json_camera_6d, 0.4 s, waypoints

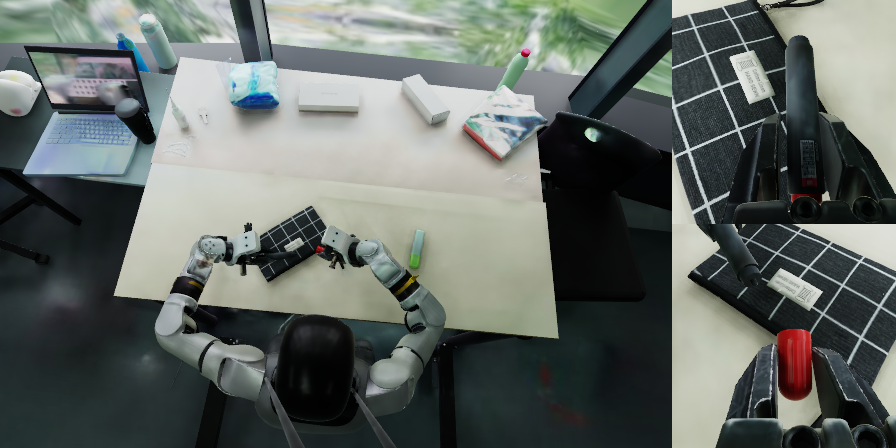R -32 71 1041, -73 1 68, 35 -86 38, 19. L -168 84 1043, 79 14 60, 14 91 -39, 18. Camera 1065, 2 -38 -92
{"right": {"position": [-0.032, 0.071, 1.041], "rotation": [-0.590, -0.512, -0.624, 0.347, -0.859, 0.376], "gripper": 0.019}, "left": {"position": [-0.168, 0.084, 1.043], "rotation": [0.595, -0.393, -0.701, 0.138, 0.909, -0.393], "gripper": 0.018}}

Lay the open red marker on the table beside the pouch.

{"right": {"position": [-0.078, 0.035, 1.065], "rotation": [-0.570, -0.575, -0.587, 0.454, -0.815, 0.359], "gripper": 0.000}, "left": {"position": [-0.217, 0.071, 1.058], "rotation": [0.558, -0.515, -0.651, 0.372, 0.856, -0.359], "gripper": 0.000}}
